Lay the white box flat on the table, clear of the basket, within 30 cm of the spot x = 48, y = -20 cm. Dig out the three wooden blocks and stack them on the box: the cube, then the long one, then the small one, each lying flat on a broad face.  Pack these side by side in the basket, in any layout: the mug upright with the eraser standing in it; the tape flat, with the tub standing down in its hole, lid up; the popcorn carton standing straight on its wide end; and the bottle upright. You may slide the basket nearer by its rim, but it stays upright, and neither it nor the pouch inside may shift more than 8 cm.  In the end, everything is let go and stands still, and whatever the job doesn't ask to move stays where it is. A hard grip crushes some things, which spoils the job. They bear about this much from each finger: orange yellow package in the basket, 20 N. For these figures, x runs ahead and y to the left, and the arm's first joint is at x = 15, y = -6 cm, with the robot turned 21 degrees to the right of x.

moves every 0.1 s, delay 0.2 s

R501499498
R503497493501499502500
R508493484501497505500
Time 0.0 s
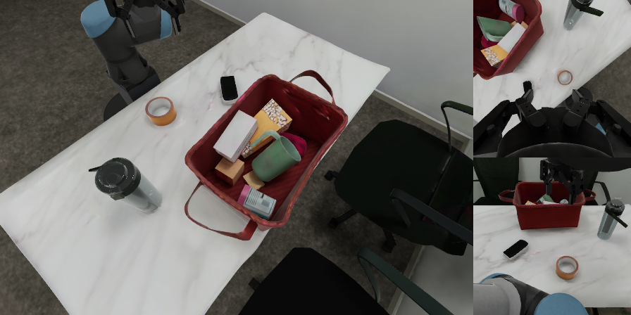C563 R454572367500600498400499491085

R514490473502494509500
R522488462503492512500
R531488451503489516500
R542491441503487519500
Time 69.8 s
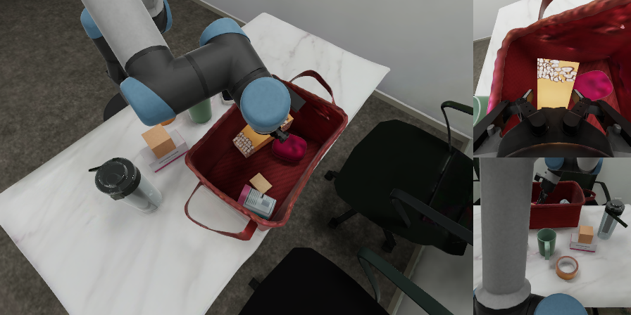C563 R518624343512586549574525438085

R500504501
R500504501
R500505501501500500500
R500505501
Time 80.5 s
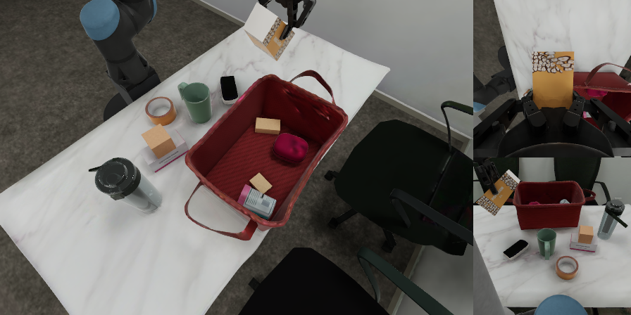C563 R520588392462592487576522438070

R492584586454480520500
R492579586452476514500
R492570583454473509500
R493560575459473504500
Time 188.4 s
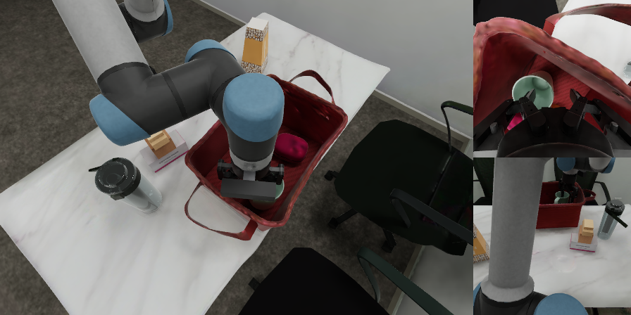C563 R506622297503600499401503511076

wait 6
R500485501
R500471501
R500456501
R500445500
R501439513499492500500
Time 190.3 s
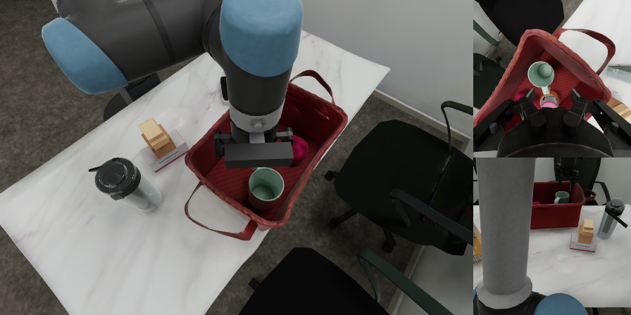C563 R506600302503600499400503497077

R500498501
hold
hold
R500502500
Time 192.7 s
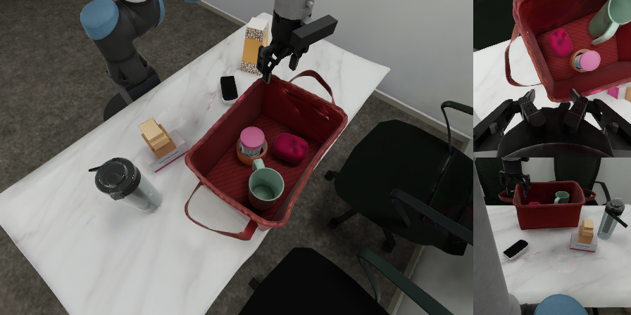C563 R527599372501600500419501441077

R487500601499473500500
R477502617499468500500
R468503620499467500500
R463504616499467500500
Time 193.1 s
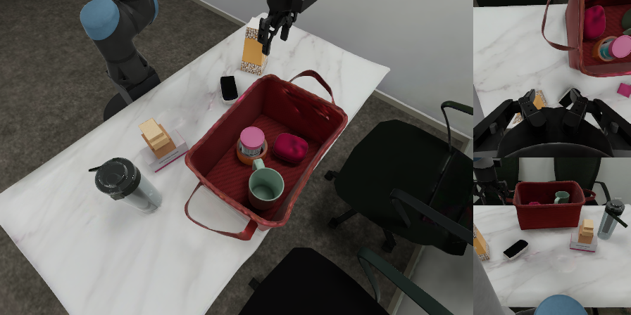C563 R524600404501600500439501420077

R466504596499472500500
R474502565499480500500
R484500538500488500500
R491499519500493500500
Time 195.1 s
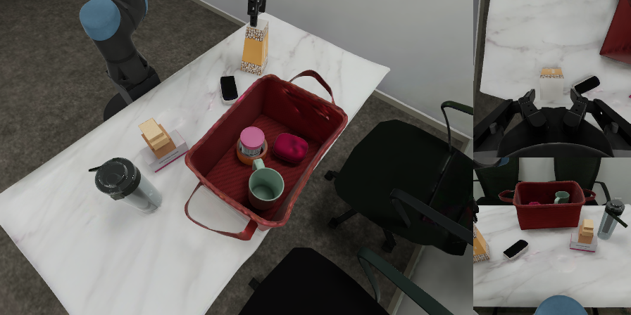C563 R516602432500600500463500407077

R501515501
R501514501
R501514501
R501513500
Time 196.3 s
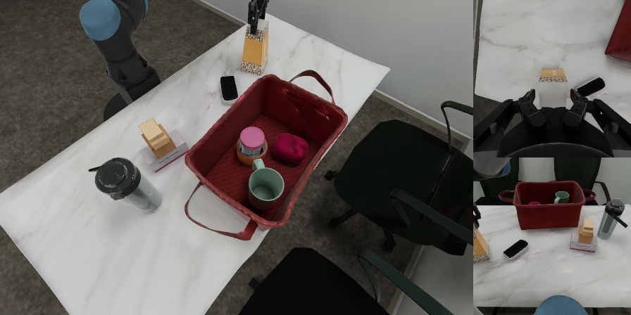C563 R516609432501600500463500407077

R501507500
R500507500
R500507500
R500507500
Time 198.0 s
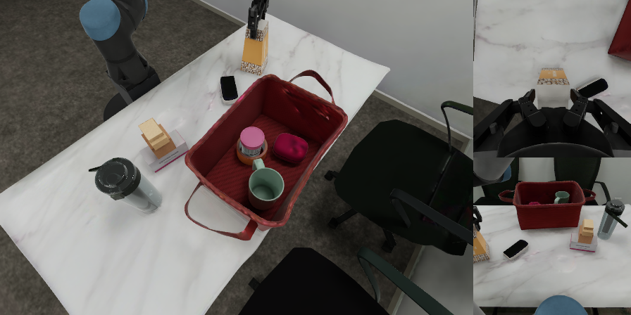C563 R516613432500600500463500407077

hold
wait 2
R500499500500500499482
R500499500500500499482
R500499500500500499482
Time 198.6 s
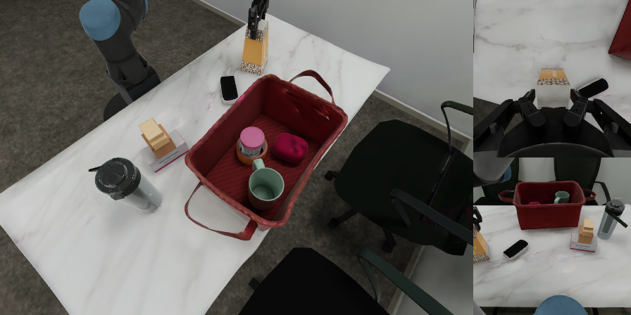C563 R516613432500600500463500407077

hold
R500499500500500500494
R499500500
hold
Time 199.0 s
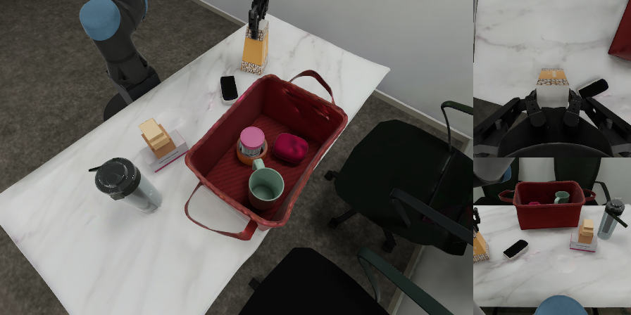C563 R516613432501600500463500407059

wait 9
R501487500
R501475500
R501463500
R501454500
R499446491
R498440482
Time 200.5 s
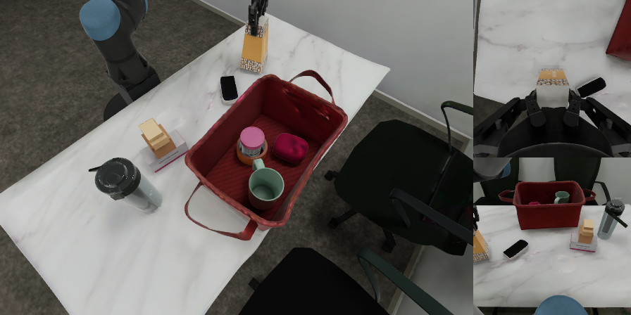C563 R516607432500600500463500407059

R496436470
R494433461
R492432453
R491431448
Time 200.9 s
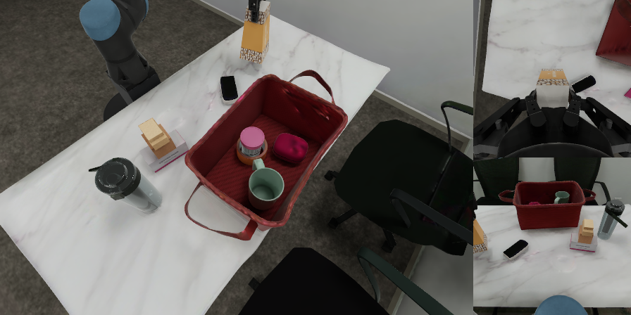C563 R515593428500600500463500407059

R490431444
R490431441
R492447454
R491447451
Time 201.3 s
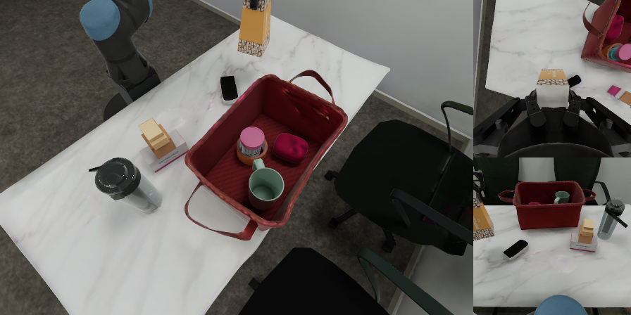C563 R512576413500600500463500407059

R491446449
R493457459
R495468470
R497480482
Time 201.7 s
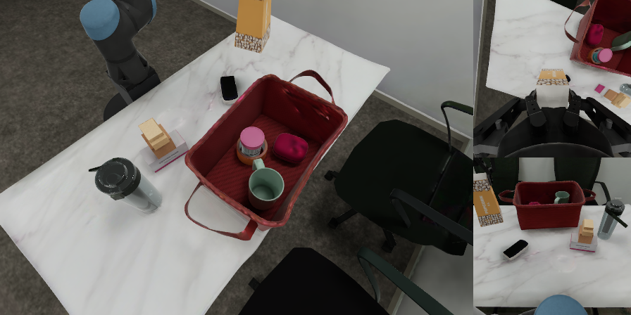C563 R510564402500600500463500407059

R499489491
R500494496
hold
R501501502
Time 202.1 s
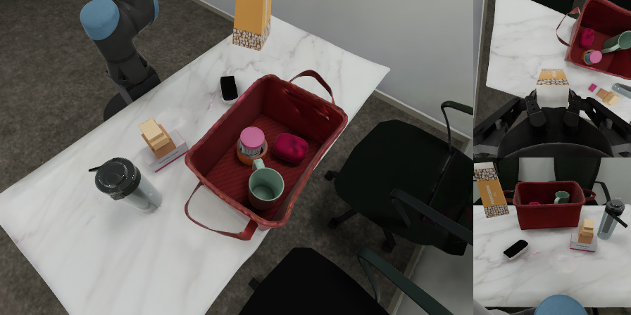C563 R509560398500600500463500407059

R501503503
R501504503
R501504503
R500503503
R500503502
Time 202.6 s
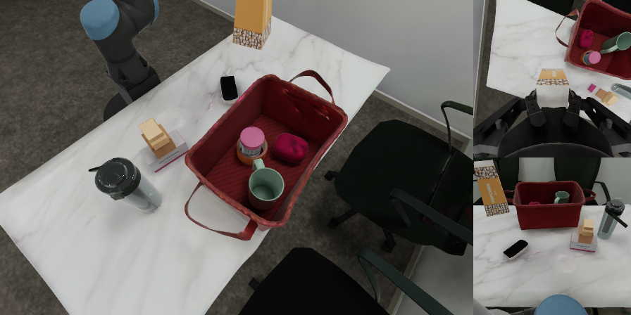C563 R510560399501600499463500407059

R500502501
hold
hold
hold
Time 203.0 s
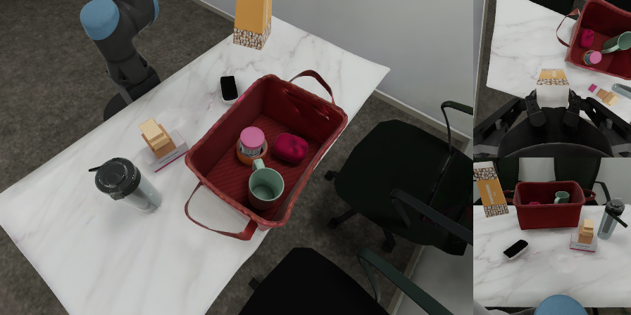C563 R510560399501600500463500407059

hold
R502500488500501500500
R506501456500504500500
R508502410500508500500
R504505358500512500500
R502504374500510499500
R489507342500512499500
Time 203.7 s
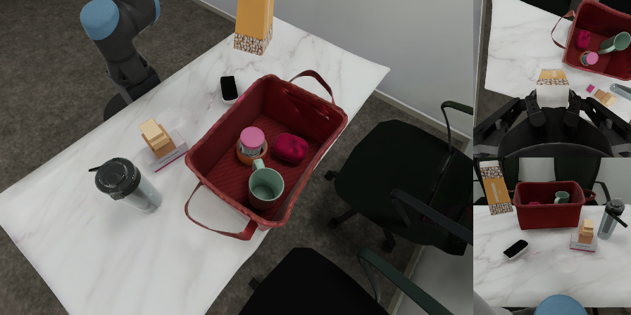C563 R511561382500600500458500409059

R487506379500509499500
R471509353499511499500
R474508388499508500500
R459511369499510500500
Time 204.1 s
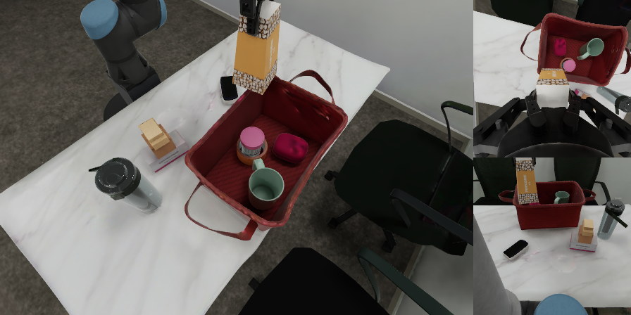C563 R509562353501600500451500413059

R466509401500508500500
R457510395500508500500
R460509411500507499500
R469507434500505499500
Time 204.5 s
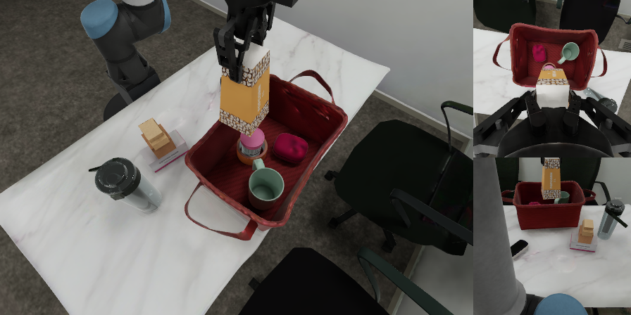C563 R500565326501600499445500417059

R479504456499503499500
R488502475
R494501487
R497500493
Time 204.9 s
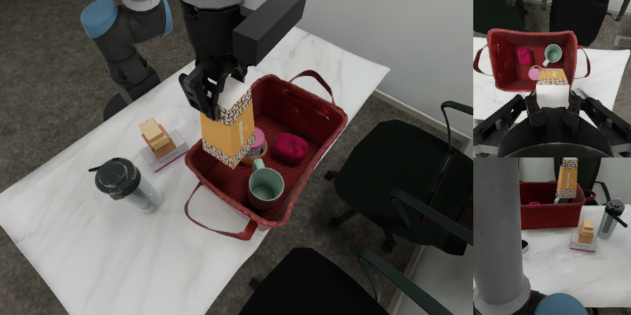C563 R493566311501600499442500419059

R499500495
R500500497
hold
hold
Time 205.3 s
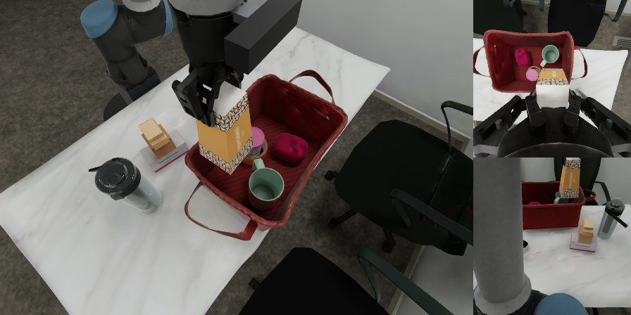C563 R492566310502600498441500419059

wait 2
R501510499
R503535496
R504568494
R503601495
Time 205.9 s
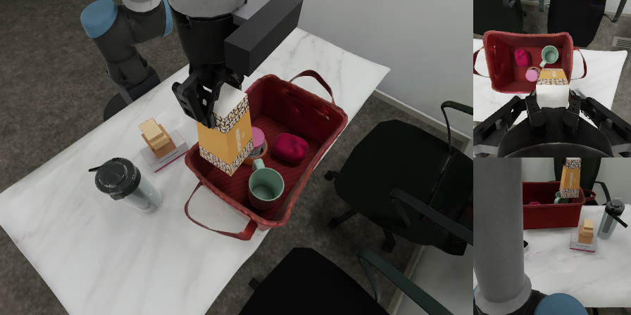C563 R492569309502600498441500419059

R501621499
R497623505
R495604509
R495573509
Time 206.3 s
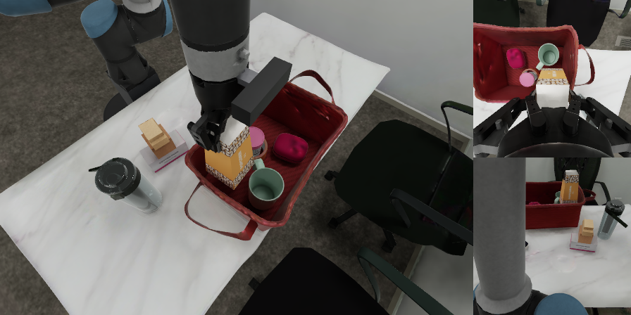C563 R493591307502600498441500419059

R496545508
R497525506
R498513504
R499507503
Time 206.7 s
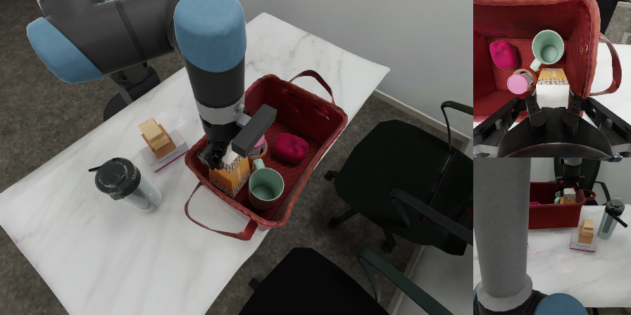C563 R492607309502600498441499419059

R499504503
R499501502
hold
hold
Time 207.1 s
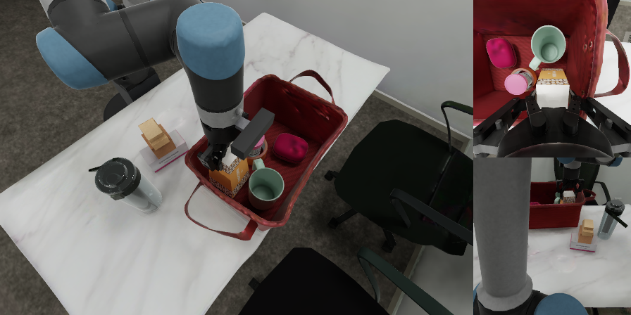C563 R492609309502600498441500419059

R500498500
R501498500
R501498499
R501498499
R501498499
R501498499
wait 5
R499501500
R499502500
hold
R499503500
R499504500
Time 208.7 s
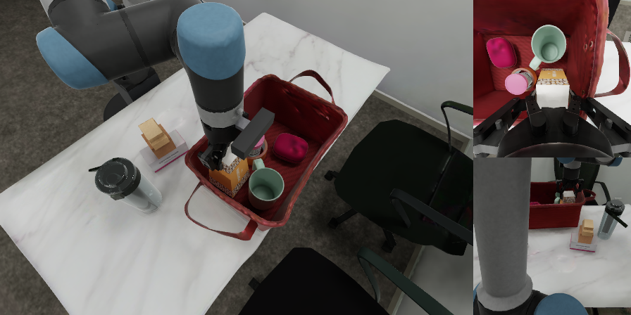C563 R492609309502600498442500419059

R499504500
R499505500
R498506501
R498506501
R498507501
R498507501501501501500
R498507500
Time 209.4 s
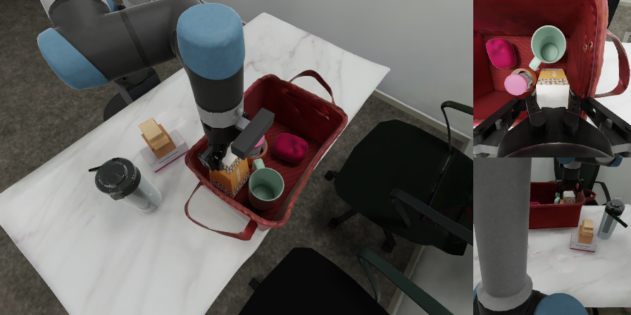C563 R492609309502600498442499419059

R498507500
R498508500
R498507501
R499507501
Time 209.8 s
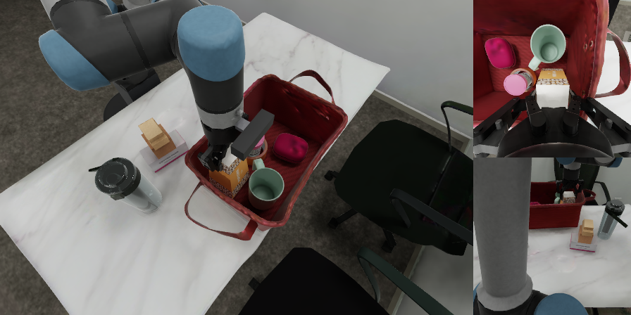C563 R492610309502600498441499419059

R499508501
R499508501
R498507501
R498506501
R498506501
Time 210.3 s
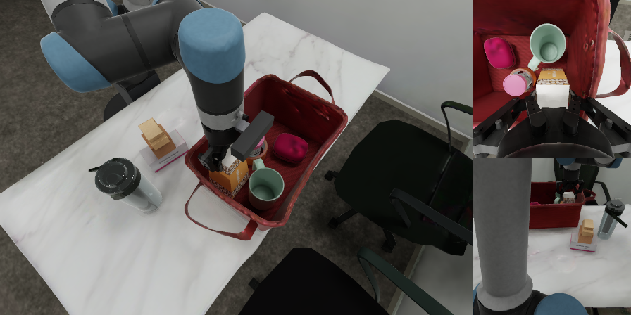C563 R492611309502600498441499419059

R499505501
R499505500
R499505500
R499504500
R499503500
R500500500
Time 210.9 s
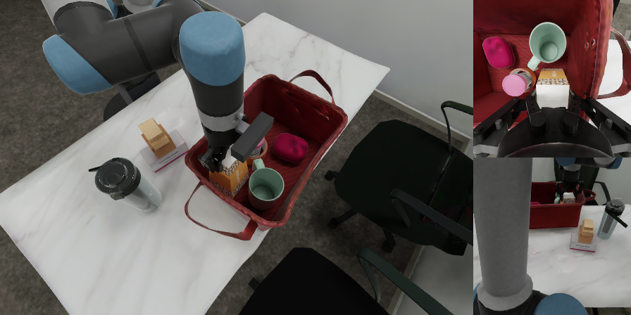C563 R492612309501600498441499419059

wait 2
R500498500
R500497500
R500496500
R500496500
R500496500500500500514
R501496500500500500514
R501496499499500500514
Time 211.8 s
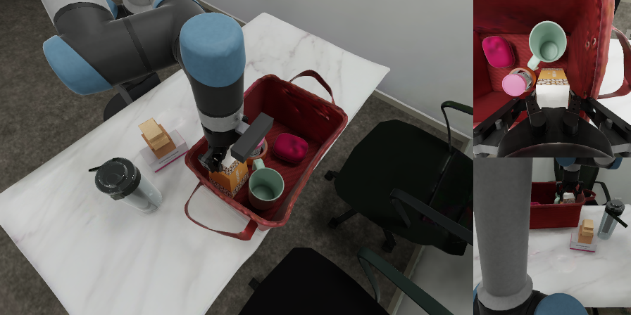C563 R492612309501600499441500419059

R501496499499500500514
R501497499
R501497500
R501497500
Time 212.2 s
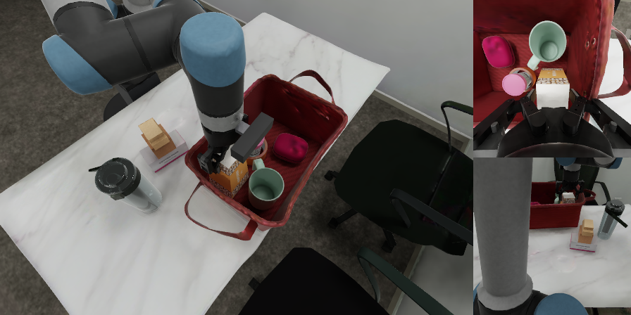C563 R492611309501600499441499419073

R501498500
hold
hold
hold
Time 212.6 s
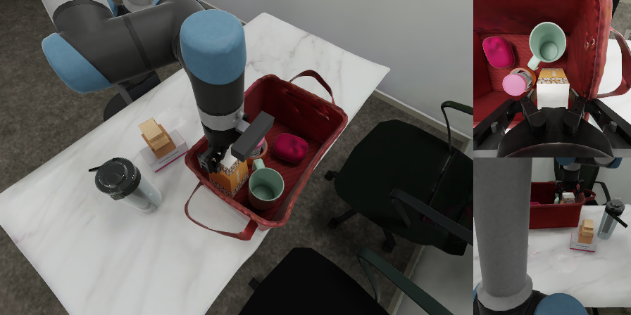C563 R492611309501600498441499419073

hold
R500486500
R499471500
R499457500
R499447501
R499441508495505496500
R499438516490510493500
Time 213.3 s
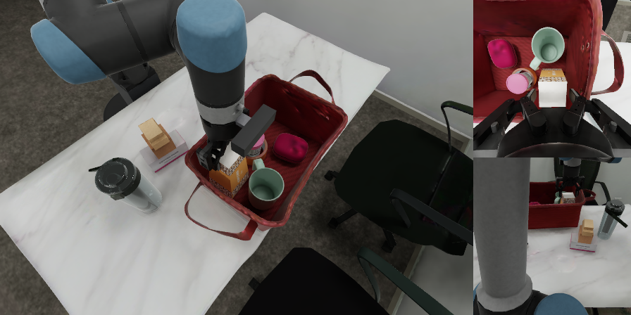C563 R492602309501600498441499419073

R499436526485515490500
R499436534481518488500
R498436541479520487500
R497437545479521486500
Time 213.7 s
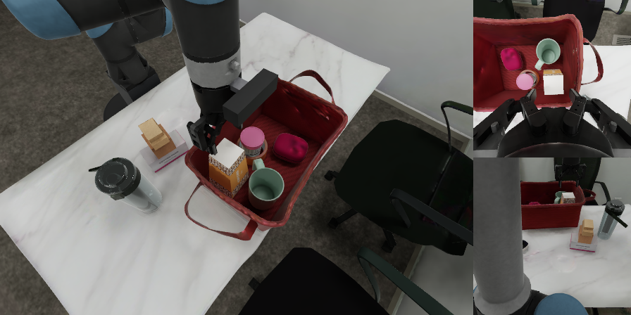C563 R492588313506599488434495425073

R497437549478521486500
R496437552478521485500
R496437554478521485500
R496437556478521485500
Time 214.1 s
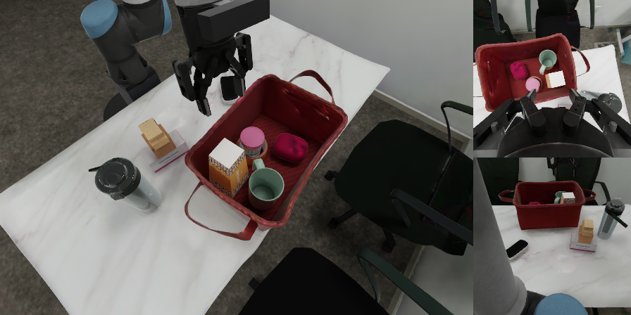C563 R492572324513594468421491439073

R496437558478522485500
R495437560478522486500
R495437562478522486500
R495437563478521486500
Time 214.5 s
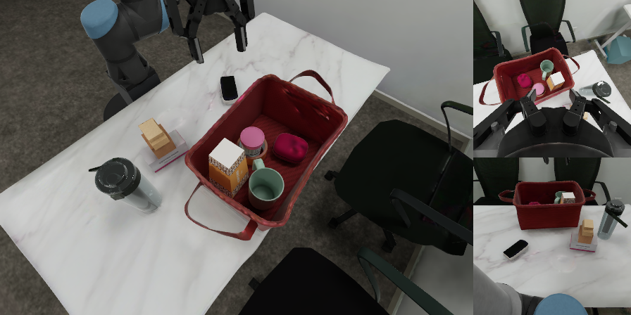C563 R492554339517583446410491458073

R495437564478521485500
R494437565478521485500
R495453549484516489500
R496468534489511492500
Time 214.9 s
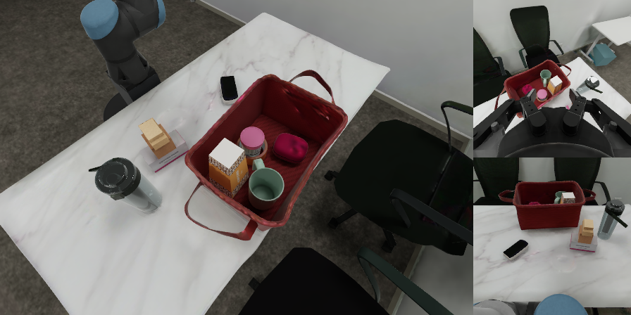C563 R491539354514569429403496476073

R498482519494506496500
R499491510497503498500
R500497504
hold
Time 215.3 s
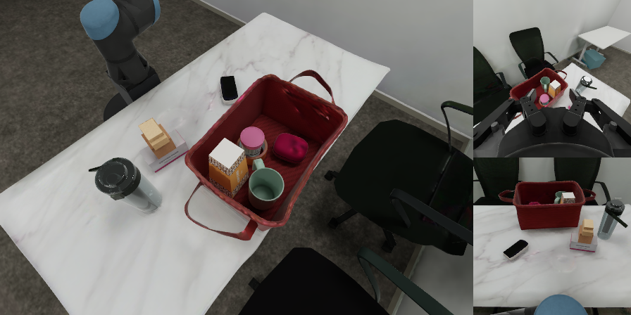C563 R490533360513563423401499483073

hold
hold
hold
R505509501
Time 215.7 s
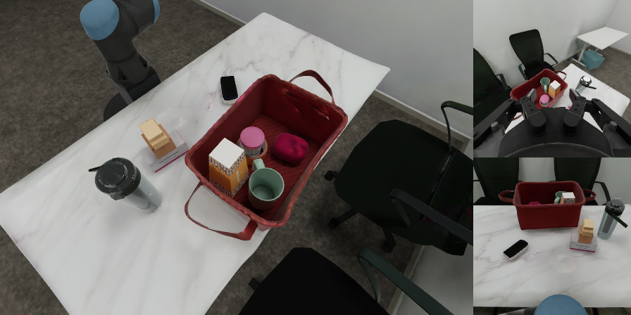C563 R490532361512562423401500484073

R516531507502500500500
R532565517503501500500
R545606533504502500500
R539595531503502500500
R540623547503502500500
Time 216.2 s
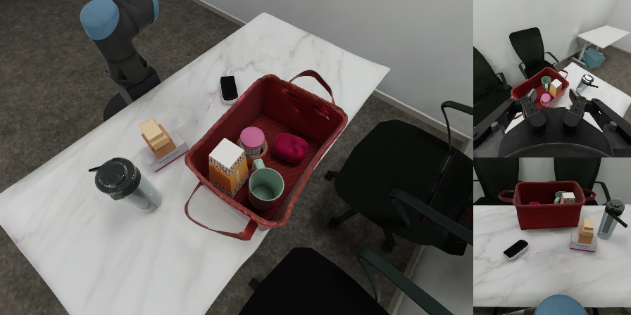C563 R495541363512564424401500484073

R528595538
R524622556
R515595545
R507622563501501501500
